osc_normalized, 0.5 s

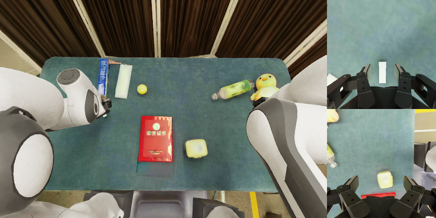R 322 -257 307, -3 1 -100, -100 0 3, 85. L 413 333 58, 1 1 -100, -63 78 0, 45. Camera 144 13 850, 37 3 -93, 10 -99 1

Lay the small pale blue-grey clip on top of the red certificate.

[0.000, 0.000, 0.000, 0.000, 0.000, 0.000, -1.00, 0.000, -0.004, -0.137, 0.000, 0.000, 0.000, 0.10]
